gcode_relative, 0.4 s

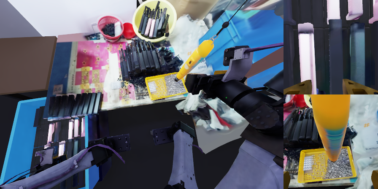R 188 -217 303, 84 -2 -54, -2 -100 1, 93. L -26 479 -125, 39 0 -92, 3 -100 1, 31. Camera 51 36 565, 34 -12 -93, -16 -98 8

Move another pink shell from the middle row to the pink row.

T2 G91 G1 X-1.2 Y26.0 Z-10.0 A1.0 B0.2 C-0.2 S30.2
